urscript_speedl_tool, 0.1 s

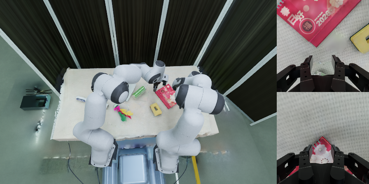R 427 1156 631, 0 100 0, -20 0 -98, 42. L 173 1121 690, 1 100 -1, -22 -1 -98, 42. Camera 1230, 2 87 50, 100 -2 0

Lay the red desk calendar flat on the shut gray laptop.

speedl(in_tool([0.000, 0.000, 0.000, 0.00, 0.00, 0.00]), a=5) # right
rq_move(130) # right
speedl(in_tool([0.022, -0.016, 0.030, 0.00, 0.00, 0.00]), a=5) # left
rq_move(128) # left
